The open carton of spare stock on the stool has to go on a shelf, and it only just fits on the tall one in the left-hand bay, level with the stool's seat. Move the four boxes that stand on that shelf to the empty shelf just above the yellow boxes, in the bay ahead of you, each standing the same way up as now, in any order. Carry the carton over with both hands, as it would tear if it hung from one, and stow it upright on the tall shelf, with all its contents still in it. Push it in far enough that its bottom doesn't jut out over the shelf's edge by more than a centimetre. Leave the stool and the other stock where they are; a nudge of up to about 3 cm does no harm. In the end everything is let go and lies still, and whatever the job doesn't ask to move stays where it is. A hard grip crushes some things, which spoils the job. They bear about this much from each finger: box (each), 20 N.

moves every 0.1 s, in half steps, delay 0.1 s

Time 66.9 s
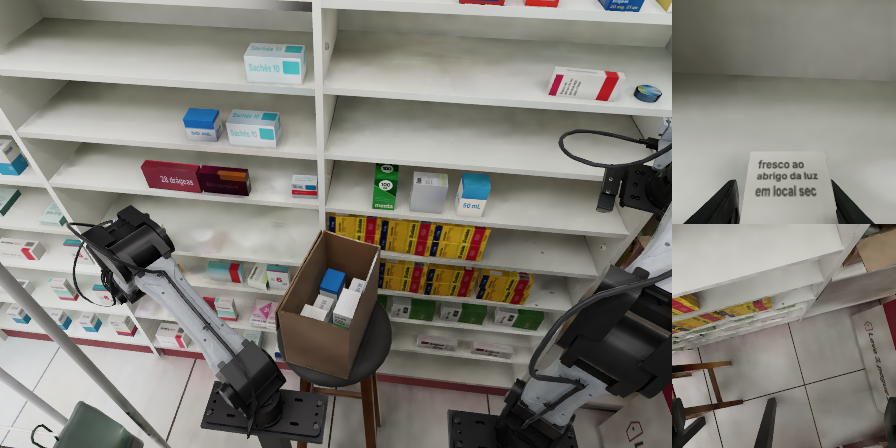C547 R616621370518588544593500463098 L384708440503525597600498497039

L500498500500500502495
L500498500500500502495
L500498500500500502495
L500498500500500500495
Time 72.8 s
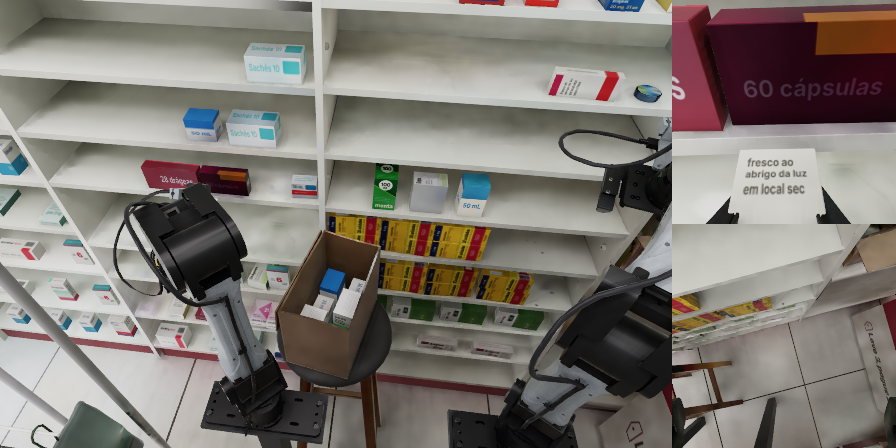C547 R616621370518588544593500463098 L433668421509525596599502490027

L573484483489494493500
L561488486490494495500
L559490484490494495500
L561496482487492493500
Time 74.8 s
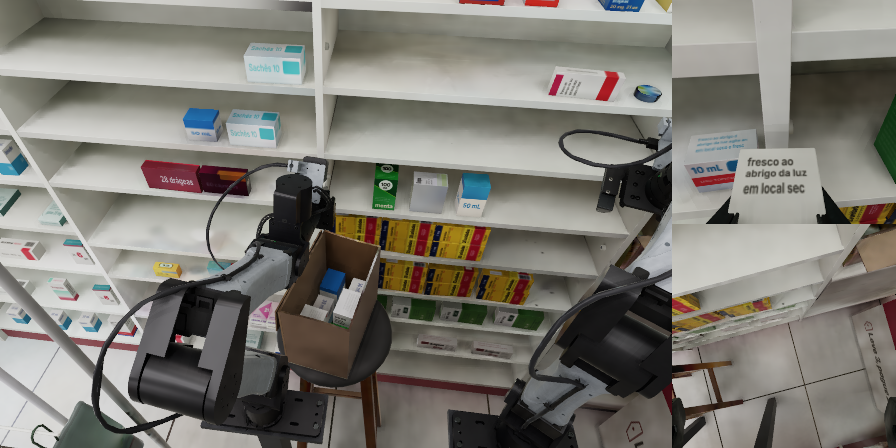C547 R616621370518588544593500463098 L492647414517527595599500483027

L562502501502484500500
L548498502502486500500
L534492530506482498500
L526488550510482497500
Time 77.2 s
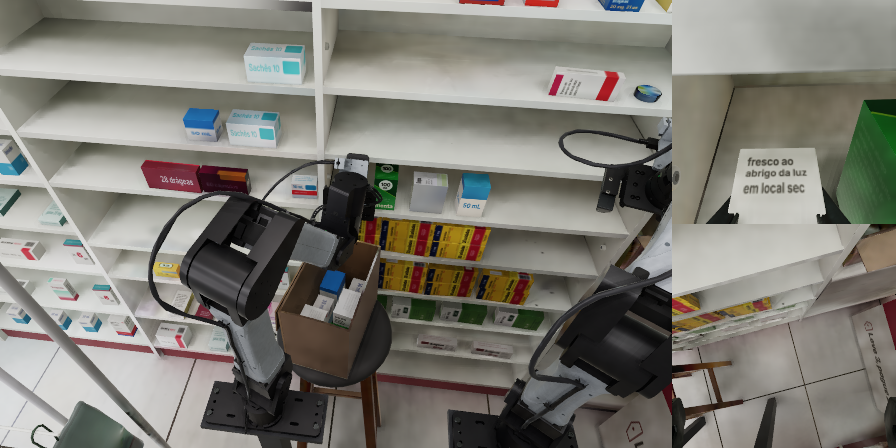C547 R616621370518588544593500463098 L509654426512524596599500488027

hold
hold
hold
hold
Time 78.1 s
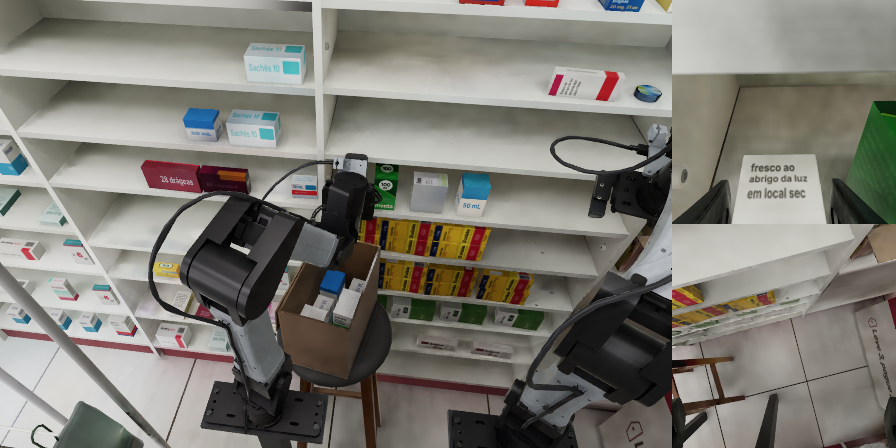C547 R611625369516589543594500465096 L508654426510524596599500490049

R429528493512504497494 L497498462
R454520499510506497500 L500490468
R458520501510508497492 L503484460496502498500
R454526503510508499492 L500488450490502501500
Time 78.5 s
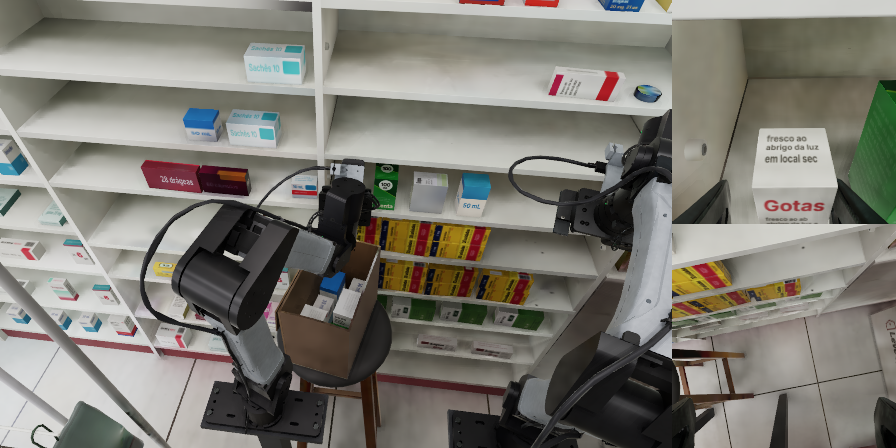C547 R598630367514588546595502468086 L507655423509525596600500491049

R436536499508506499495 L497494436484504501500
R454522497508508499500 L498502446486502503500
R458520499510512499492 L490520441478504506500
R454526499510512499492 L481534433470508506500
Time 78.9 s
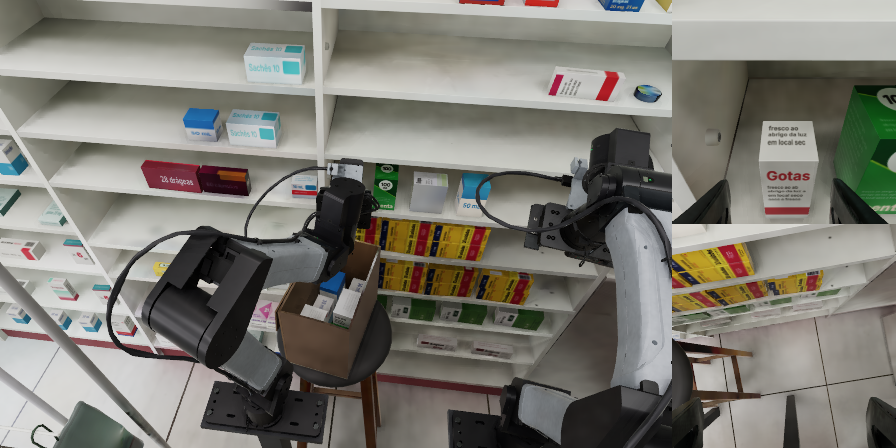C547 R587635366512587548596503471078 L506651416510527596600499490049

R438536497510510499500 L472534420464510507500
R456524499510512499500 L481528433470512504500
R462522501512514499493 L477542435468516504500
R456524503512516499493 L467558434464520507500
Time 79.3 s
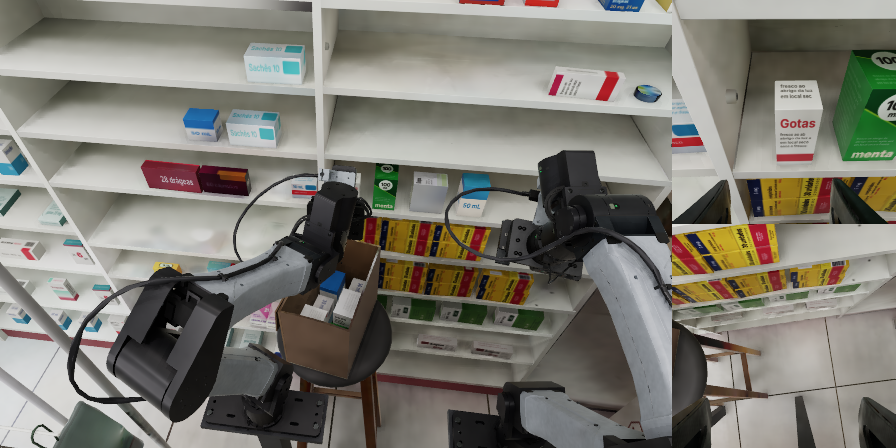C547 R576641364511586551596504473070 L502651406513538592599498487049

R442534498512512499500 L459562427464522507500
R460522501510514499500 L475548438470522504500
R464522503512518499491 L481550437470526504495
R458522505514518499491 L479554433468528506495
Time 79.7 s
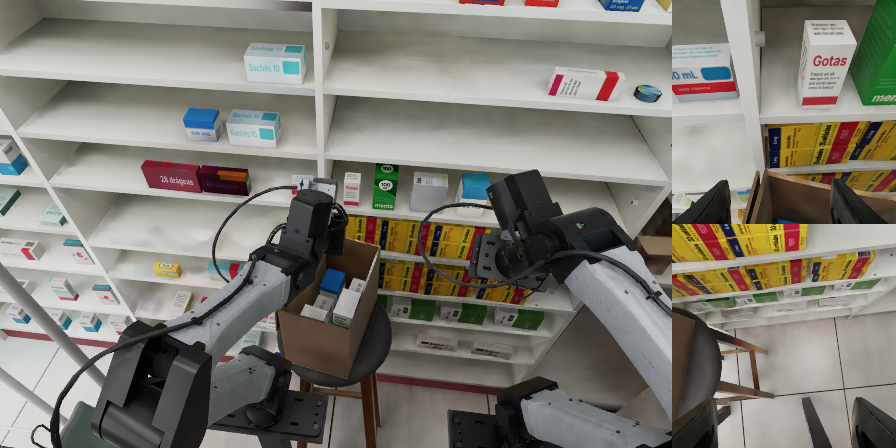C547 R566646362509585552597504476064 L494655399516548586599497484049

R440534500514514499500 L468554424466530506500
R460526503512516499500 L481544433472528504500
R460526507512518501492 L487546431470530504500
R454526507514518501492 L486550425468534502500
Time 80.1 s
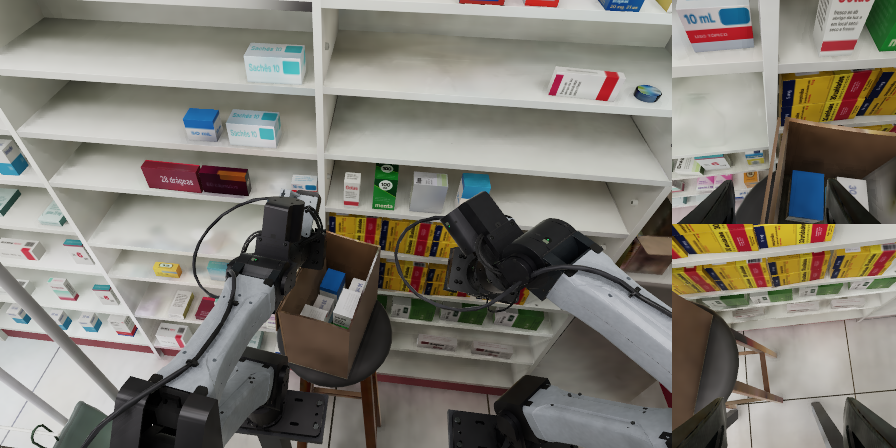C547 R556650361509583555597505477056 L487660391520557579598497478045

R438534503514512499500 L476550420468534502500
R454526505514514501500 L489536431474532500500
R457524509514516501494 L501530434478534500500
R450524508516514501494 L503522438480534499500
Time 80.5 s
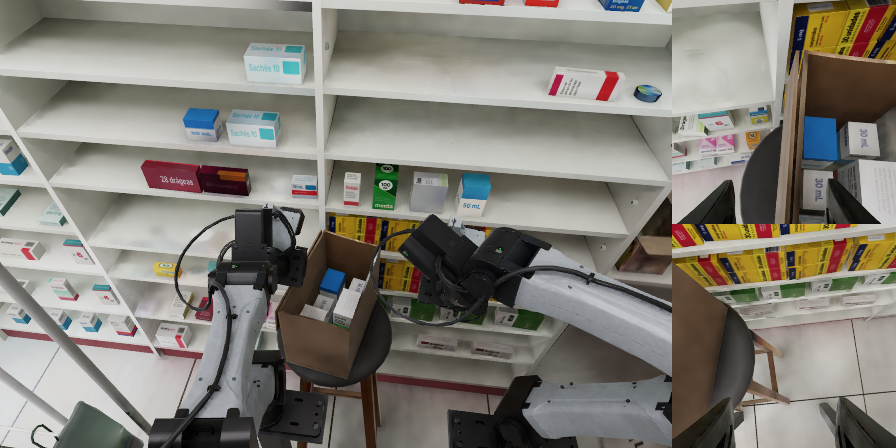C547 R545657360510582556597505476048 L480667382524569568596495471045

R436528507516510501500 L491518438480532499500
R454522507512510501500 L501506454488528497500
R455520511512512501500 L516500467494526494500
R447520512512510501500 L528496478498524494500
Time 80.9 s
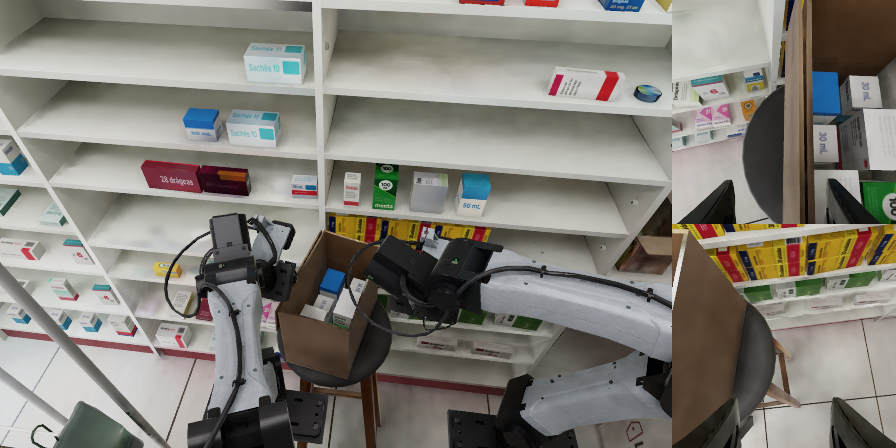C547 R535661359510581558597506475045 L475670375527575560594493466045

R433522511512506499500 L525490486500518494500
R423514516514506503495 L520488493502512496500
R425504519514508505495 L518488495502510496500
R433500521514508505500 L518488497502510496500
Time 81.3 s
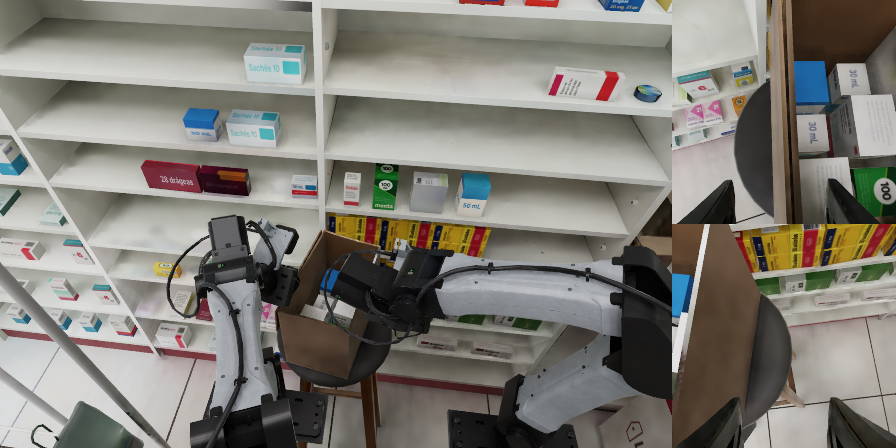C547 R525667359511581558597504476042 L476671374529576559593493463045

R449498518512508503500 L514488497502508496500
R461498517512506501500 L510492497502506496500
R467496514512506501500 L508496497
R473496514510504499500 L504500498
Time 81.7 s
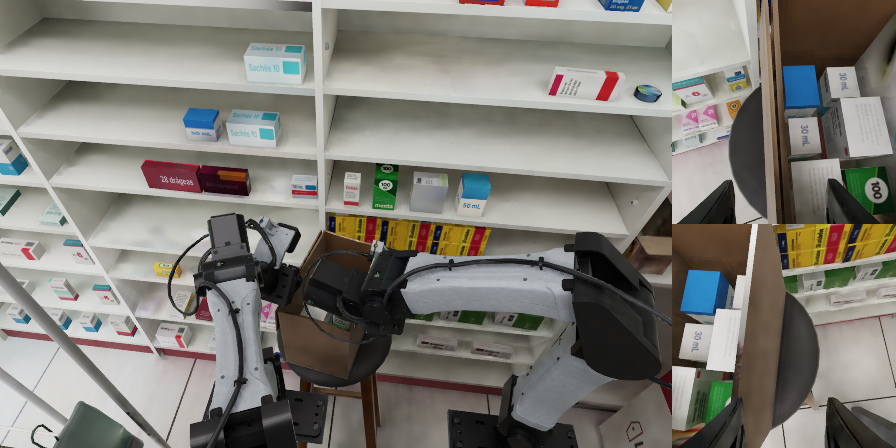C547 R516669360510580559597506475041 L478669374532575558591492460045

R477494514510504499500
R481494513510504497500
R483494511510504497500
R483496511510504497500
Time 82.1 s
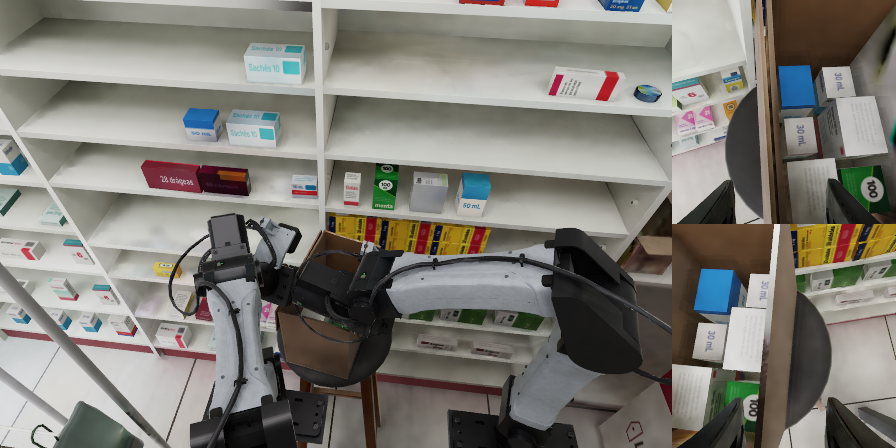C547 R512670361510580560596507474041 L478669374533574558591491459045

R485494511508504497500
R489494511508502497500
R495492510508502497500
R499492508508502495500
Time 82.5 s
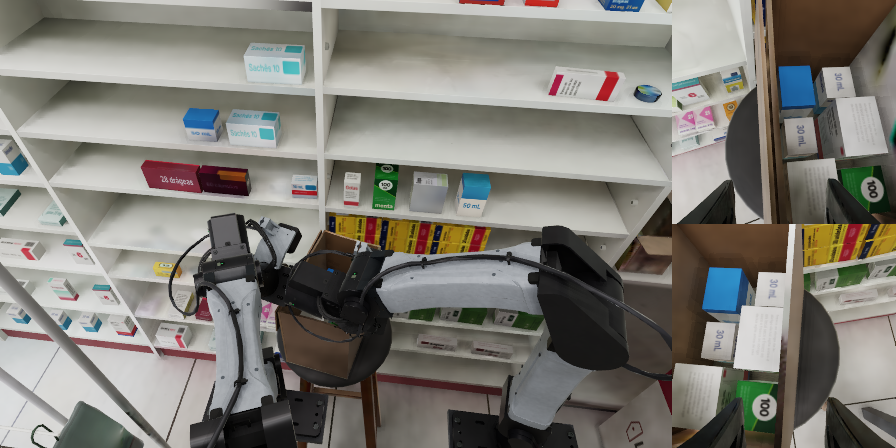C547 R510670361510579560596508474041 L478669374533574558591491459045

R501492508508502495500
R501492508508502495500
R503492508508502495500
R502494506508502495500
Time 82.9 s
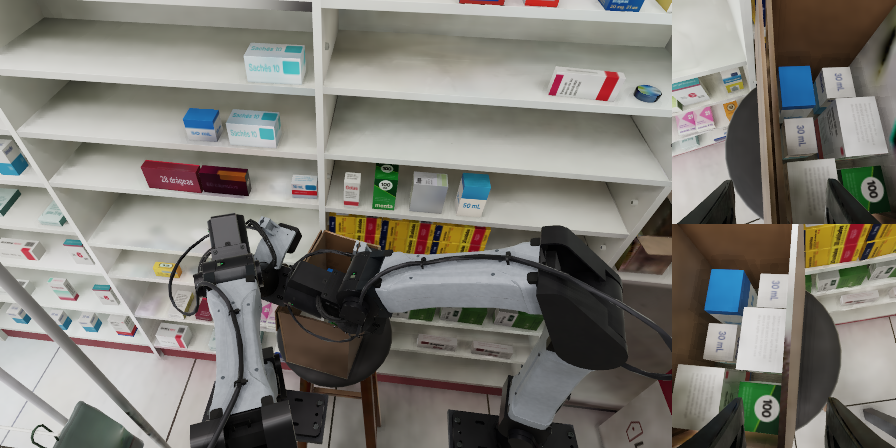C547 R510670362510579561596508474041 L478669374533574558591491459045

R504496504506502496500
R504498502
hold
hold
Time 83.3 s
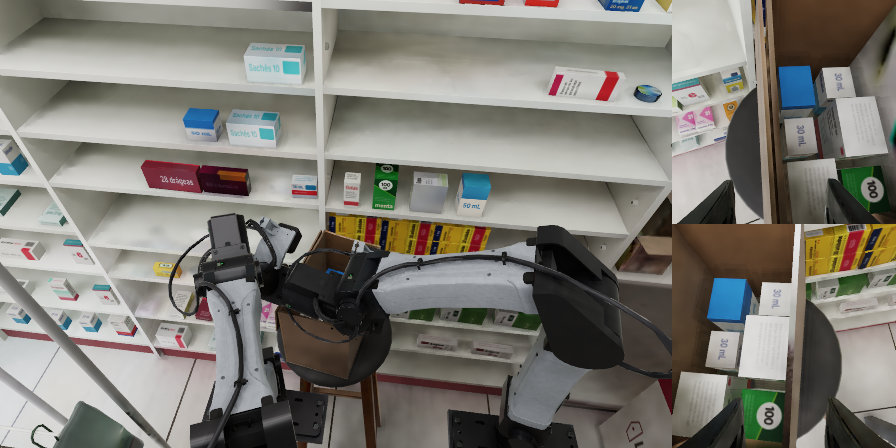C547 R510669362511577563596508474041 L478669374533574558591491459045

hold
hold
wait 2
R498514500 L500514500500500500495
R500526500 L500528500500500500495
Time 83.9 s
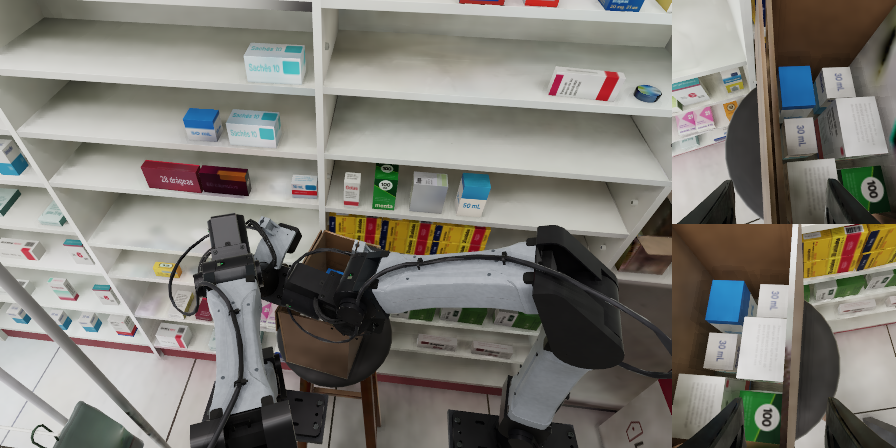C547 R510669362512577563596508473041 L478669374533574558591491459044

R500538500 L500538500500500500495
R502544498 L498534502
R504544498 L498524506
R502532498 L499514508
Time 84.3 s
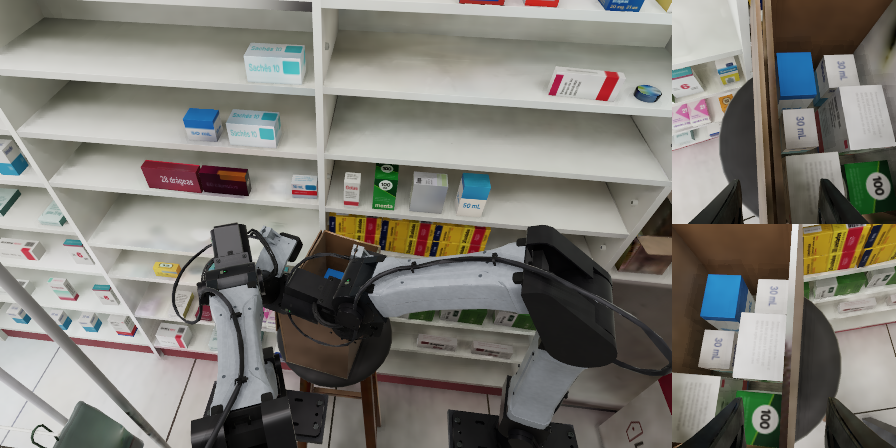C547 R510674362512577563596507473041 L478675373534575557591490459038

R502526498498500502495 L499512508
R504526498498500502495 L498514506
R506530498 L498518504
R506534498 L500520504
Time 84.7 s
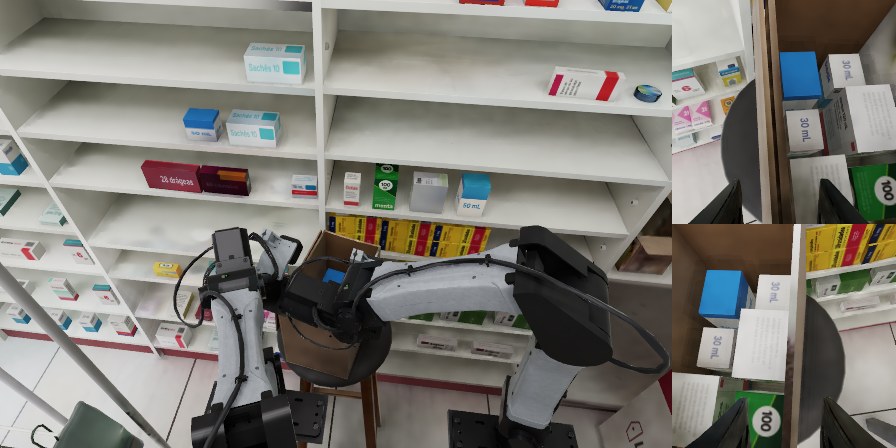C547 R509675363511577563596508473036 L478677373533575558591491459038

R506534498 L500518504
R506528498498500500495 L498512504500500500495
R506520498498500500495 L498508504500500500495
R506516498498500500490 L498504502500500500490
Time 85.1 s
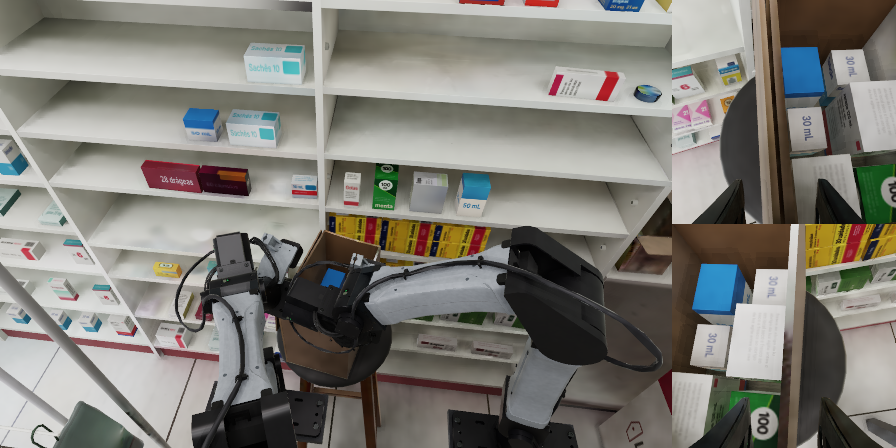C547 R509678363511577563596508473033 L478679373533574558591491459035

R506514496498500498490 L500504502500500500490
R508514495498500498490 L500504500500500500490
R508514495498500498490 L500506500500500500490
R508512497498500498490 L500504500500500500490
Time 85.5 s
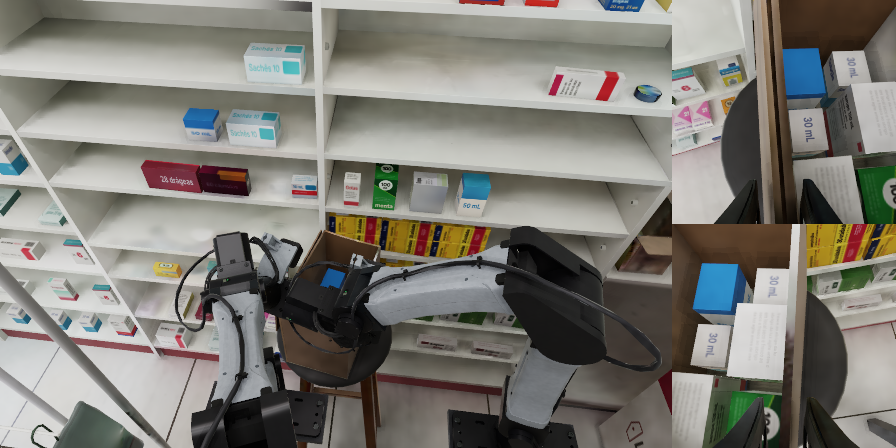C547 R509678363511577563596508473019 L478679374533574558591491459020

R504508498498500500492 L500502500500500500491
R502504498498500500493 L500502500500500502493
R506506498498500498495 L500502500498500500494
R508506497498498496495 L500502500498500500495
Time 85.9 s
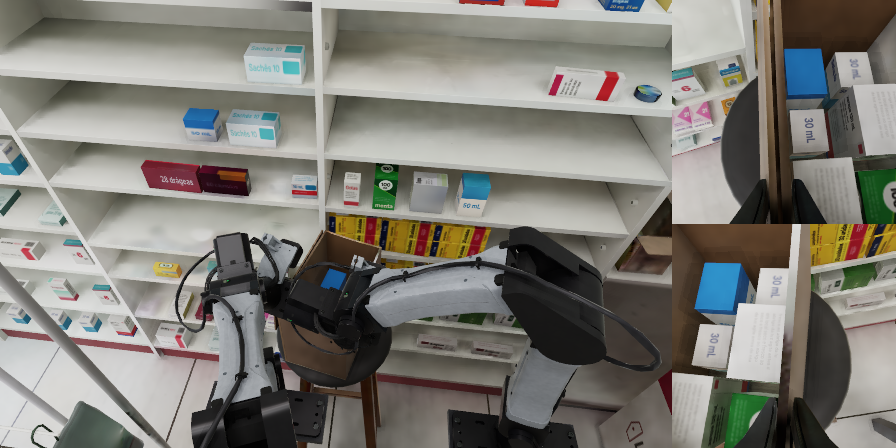C547 R509679363511576564595510472009 L478680374533574559591491459013

R506506496498496494495 L500502498498500500495
R506506496498494494495 L500502498498500500505
R506504496496494494505
R506504496495494492500
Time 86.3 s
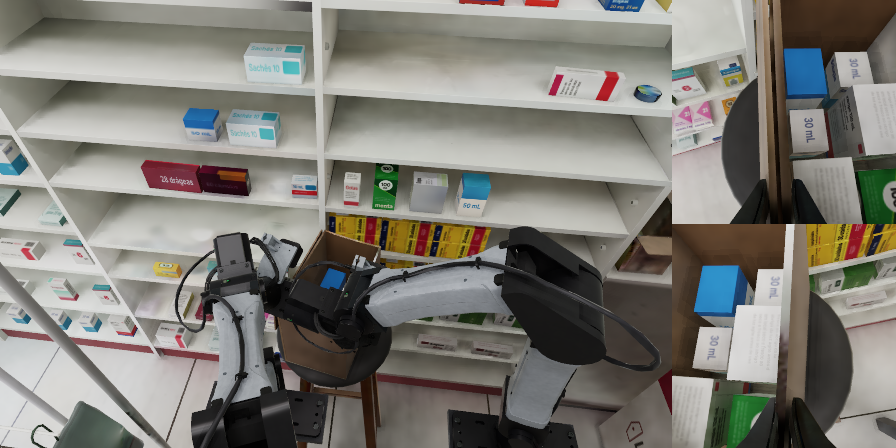C547 R509679363511576564595511471008 L478680374533574559591491460013

R506504496495494492500
R506504496495494492500
R506504496495494492500
R506504496495494492500
R506504494497494492500
R506504494497494492500
R506492494499494492500 L500490498500500500500
R504480494501494492500 L498476498504500498500
R502460494505494490500 L496458498506500498500
R500440494509494489500 L498438498510502495500
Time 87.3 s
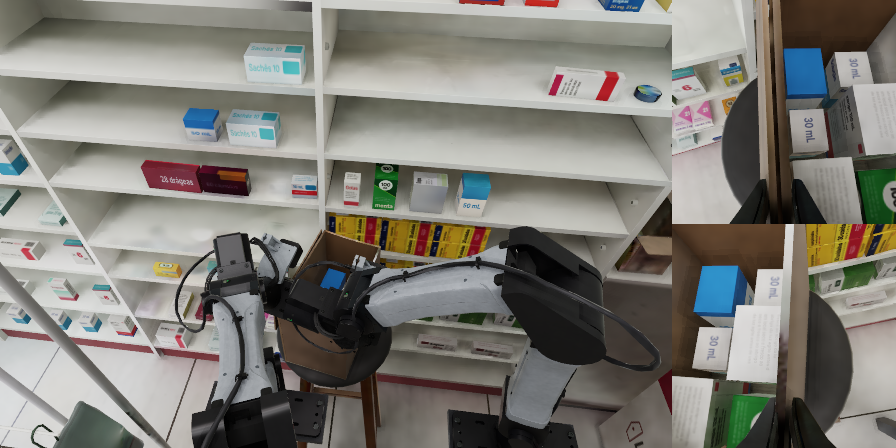C547 R509679363511576564595511471008 L478679374533574559591491460013

R484436507511490489500 L478432506514498497500
R468436524515486491500 L463432517518494497500
R451448540516480493500 L446442528518490497500
R441462548514478495500 L435452539518488501500
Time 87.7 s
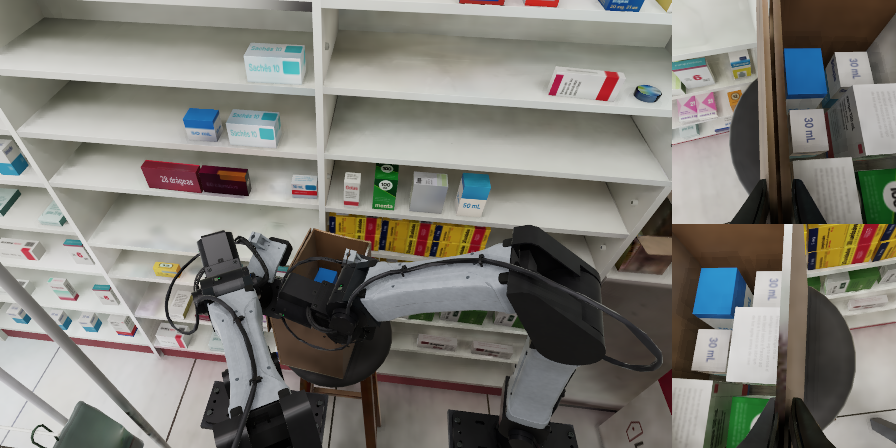C547 R504674363508577564597508478008 L472675372530574560594489468013

R432468555514478495500 L425458544518488503500
R426472556514478495500 L421458546518488503500
R418472554514480497500 L415456548520490505500
R414472552514482499500 L411454549523494506500
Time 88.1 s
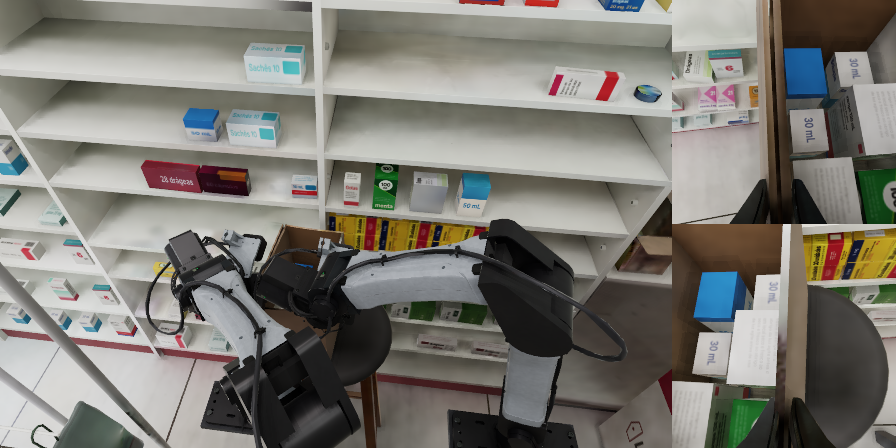C547 R494674369503577564599507487008 L462676374524576561597487478013

R437470541514488499500 L435452545525500506500
R432470535514492501500 L433452543525504506500
R428470531512494501500 L427454541525504506500
R432470529512494501500 L431452541525506506500
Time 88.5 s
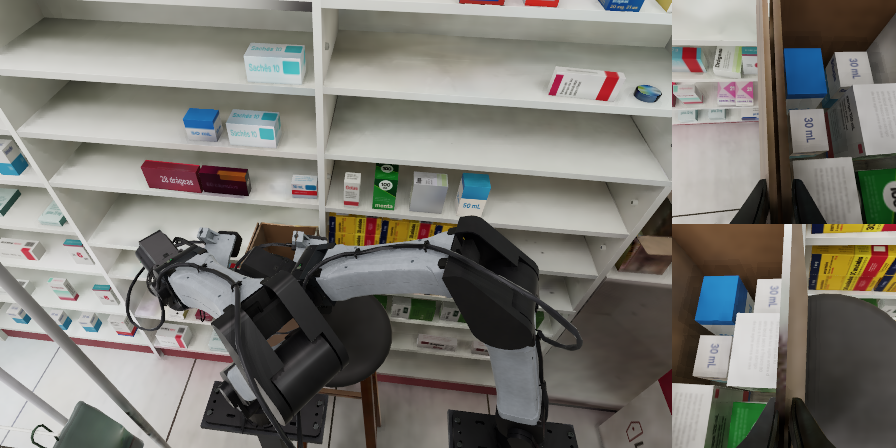C547 R482675374499576565600507494008 L449677377521576562598486485013

R430474527512496499500 L429454539525508508500
R433472521512498501500 L435454537523508506500
R433472521512498499500 L432456535522510504500
R455472515512500499500 L452456534525510506500
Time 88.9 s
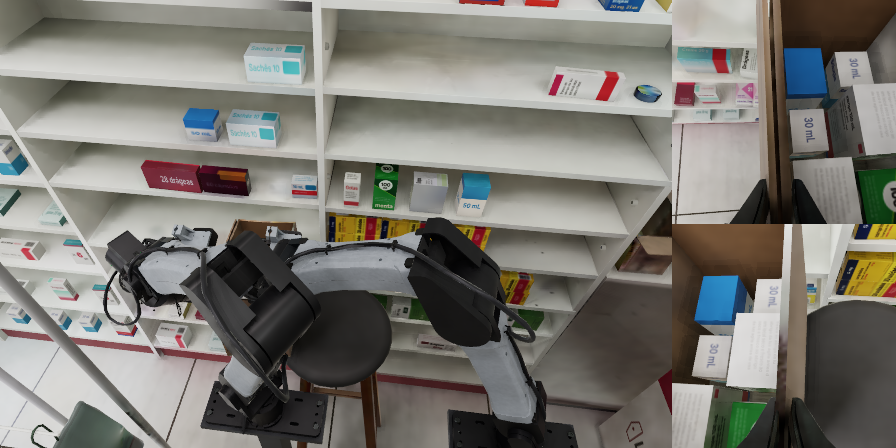C547 R472675377497576565600507496008 L439677378519576562598487486013

R463472517512500499500 L464456533524510504500
R471470518514500499500 L472456534526510502500
R468468522516500499500 L469454538526510502500
R470468522516500501500 L469454540528510504500
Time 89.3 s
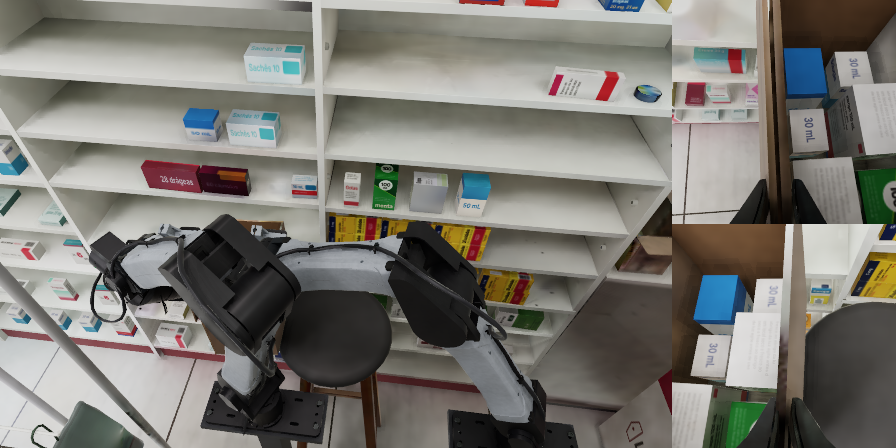C547 R466676378497576565600507497007 L433678379518576562598487487013

R474468522516500501500 L473452538528510504500
R482468525518500499500 L481454540528510502500
R486466527520500499500 L487452543530508502500
R490466531520500499500 L489452547532508502500
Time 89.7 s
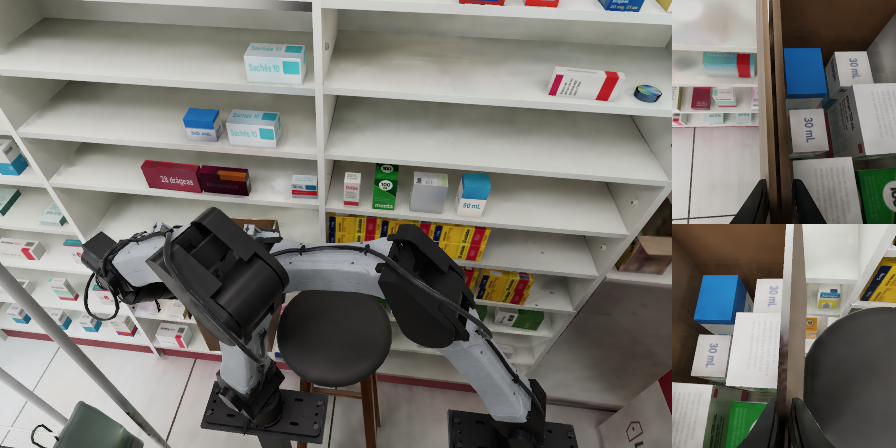C547 R463676379497575567600507497007 L430678381518575564598488487013

R492466533520498499500 L491452547532508502500
R492468529518498499500 L491454543530508502500
R494470523516500499500 L493456539528508502500
R495472518514500499500 L494458534526508502500
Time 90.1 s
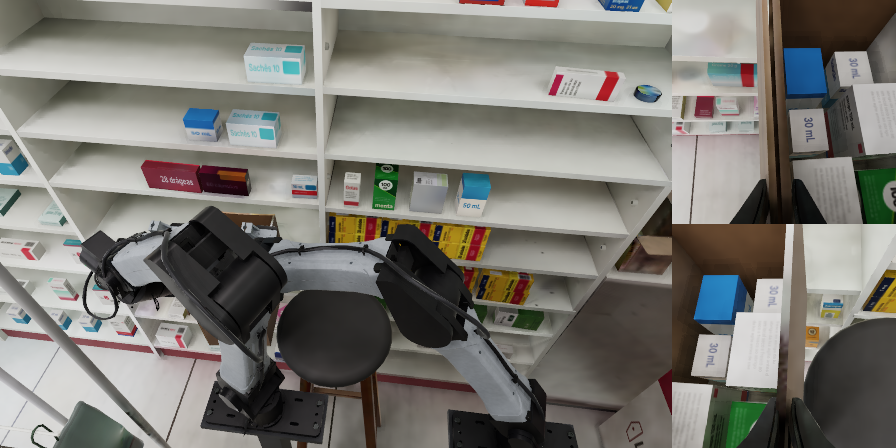C547 R462675381496572569600507498007 L429677383518573566598489487013

R497472516514500499500 L496458534524508502500
R499474516512500497500 L496460532524508502500
R499474516512500497500 L496460532524508502500
R499474516512500497500 L496460532524508502500
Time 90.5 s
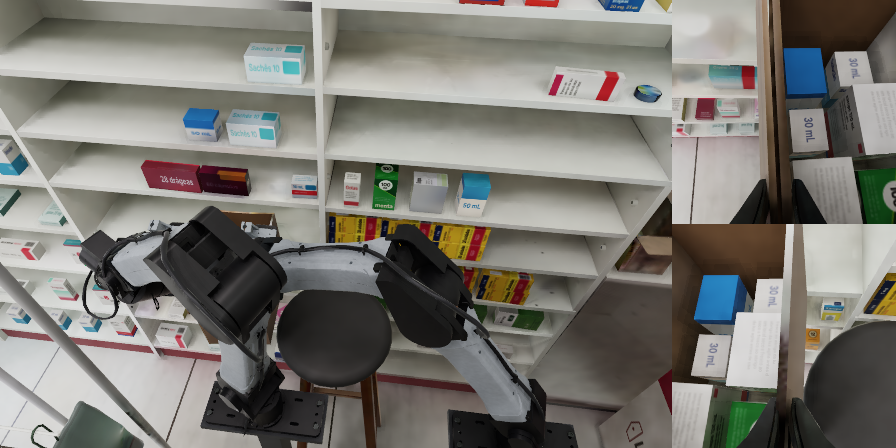C547 R462675381496572570600507499007 L429677383517572567598489487013

R499474516512500497500 L496460532524508502500
R497478518518502497500 L495462536528510502500
R496482522522504496500 L491466543534512502500
R494486525526506496500 L489468547538514501500
R492486523528508496500 L491468547540514499500
R493482521526506496500 L493464543538514501500
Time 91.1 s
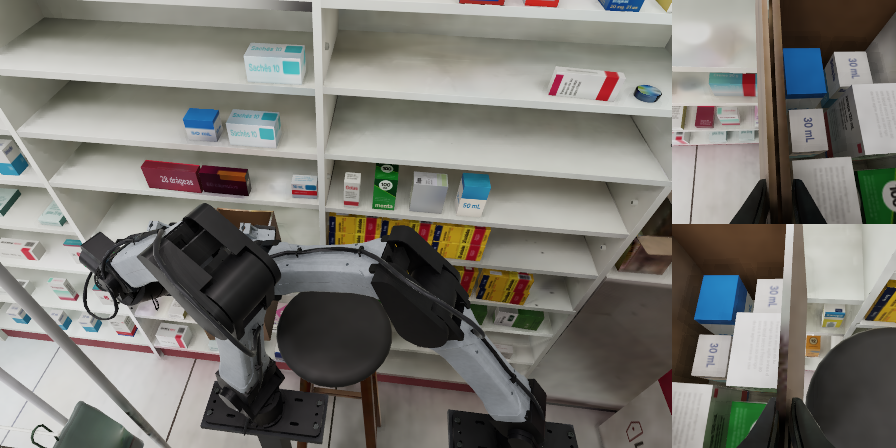C547 R461677383497568573600507498008 L429679385519569570598488485013

R493480519528506496500 L493460543540514501500
R491482519528506496500 L493460543540514501500
R491484519528506496500 L491462541540514501500
R491482515522506496500 L493460535534512502500
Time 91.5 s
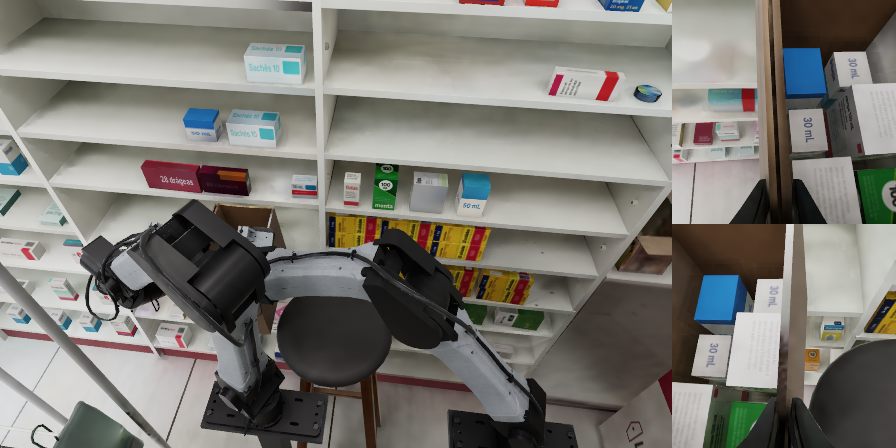C547 R461678385499564577600506496008 L428679388521565573598488482013

R495478510518504497500 L494456529530512502500
R494474506516502497500 L496452526528510502500
R496474506516502497500 L498454524528510502500
R496474506514502495500 L498454524526510502500
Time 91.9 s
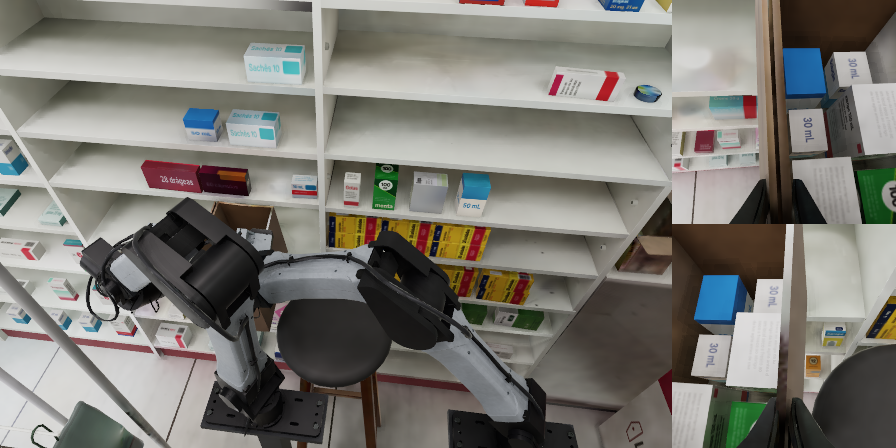C547 R460678386500562579600506495008 L427680389522563575598489481013

R496474506514502495500 L498454522526510502500
R496478504512502497500 L498458522524510502500
R498482504510502497500 L497462520520508503500
R498488502 L499468518518508501500
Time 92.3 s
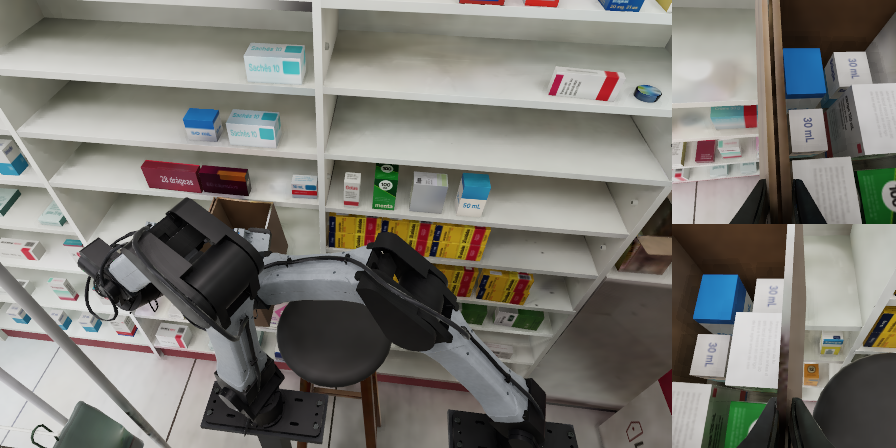C547 R460677386501558581600505495008 L427678390523559577597490479013

R498490502 L499470516516506501500
R500492502 L499472516514506503500
R500492502 L499472516514506503500
R500494502 L499472516514506503500
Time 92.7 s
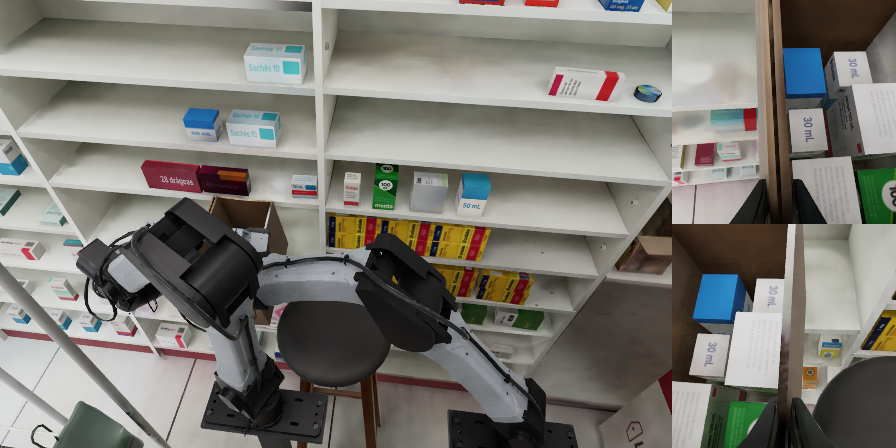C547 R460676386502557582600504495008 L427678390523558578597490479013

R500494502 L499474514514506503500
R500494502 L499474514514506503500
R500496502 L499474514512506503500
R500496502 L499474516512506503500
R500498502 L497476514512504503500
